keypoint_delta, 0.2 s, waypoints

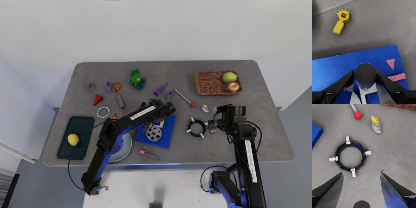R 266 766 371, -9 83 55, 98 -2 18, 49. L -74 891 465, -39 84 37, 44 -18 88, 27. Camera 986, -2 85 53, 100 3 0

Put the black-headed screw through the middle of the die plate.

R501500501494501497503502499 L522516454477474514492462567
